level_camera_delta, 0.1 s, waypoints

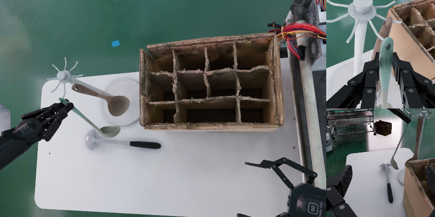R 21 518 -79, -97 13 20, 20 2 98, 95. L -432 589 118, 51 55 66, 85 -20 -49, 18. Camera 983, -25 96 16, 97 25 0

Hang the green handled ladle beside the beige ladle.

L502500503500500500482
